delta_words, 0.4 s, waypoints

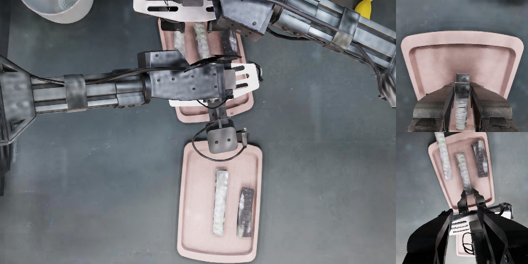R -25 663 192, 0 100 0, 100 0 -3, 31. L -6 830 137, -3 98 17, -98 0 -21, 17. Camera 854, -3 100 5, 100 3 0

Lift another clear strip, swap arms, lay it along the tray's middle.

R right 1 tipaway 0 close 1 L near 1 tipaway 0 open 12
